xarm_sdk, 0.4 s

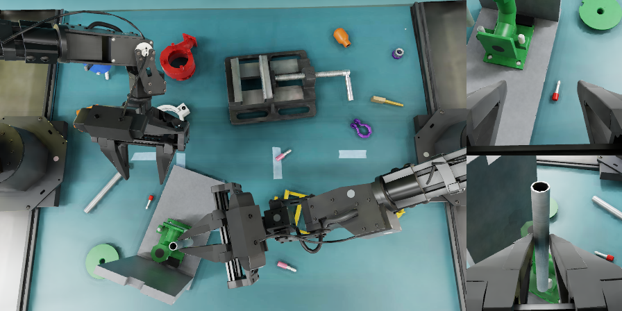R -163 89 152, -17 94 -30, 98 18 -1, 11. L -50 168 132, -76 11 -64, 14 99 1, 57. Camera -142 2 673, 23 2 -97, -1 -100 -2
right.set_servo_cartesian([-163.2, 88.6, 151.5, -178.9, -72.3, 99.2])
right.set_gripper_position(126)
left.set_servo_cartesian([-49.7, 167.7, 132.1, 179.1, -50.4, 172.6])
left.set_gripper_position(625)

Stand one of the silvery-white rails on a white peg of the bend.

right.set_servo_cartesian([-160.1, 96.8, 153.2, -177.3, -74.2, 97.2])
right.set_gripper_position(0)
left.set_servo_cartesian([-49.5, 167.7, 132.1, 179.1, -50.5, 172.6])
left.set_gripper_position(636)
